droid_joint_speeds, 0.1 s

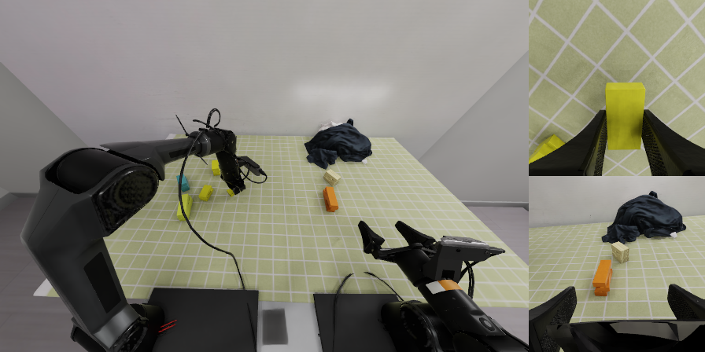R joints 1 -2 4 3 16 2, 183 -288 131, 97 4 -25, 2 -100 -7, 100. L joints -21 116 -87 -3 65 28, 372 135 55, 1 -1 -100, -77 -64 0, 29. Camera 16 28 504, 68 -1 -73, -1 -100 1

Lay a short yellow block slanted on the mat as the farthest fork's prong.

[0.00, 0.00, 0.00, 0.00, 0.00, 0.00, 0.00, -0.07, 0.06, -0.05, 0.01, -0.02, 0.33, 1.00]
